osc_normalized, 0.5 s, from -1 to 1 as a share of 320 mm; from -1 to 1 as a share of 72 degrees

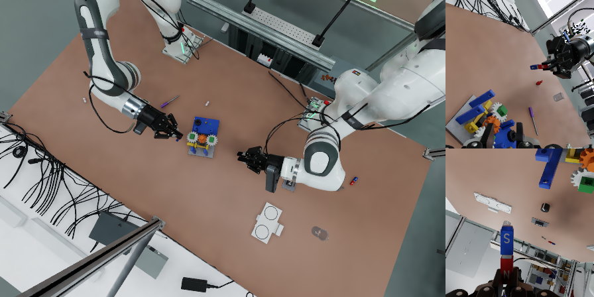R 528 -61 286, -1 91 -40, -93 -15 -33, 12. L 471 213 288, 21 -90 -38, -48 -44 76, 26. Camera 594 201 971, -16 -10 -98, -51 86 -1

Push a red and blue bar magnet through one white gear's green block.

[-0.012, -0.061, -0.100, -0.160, -0.391, 0.252, 0.99, -0.131, 0.410, 0.004, 0.092, 0.270, 0.332, 0.42]
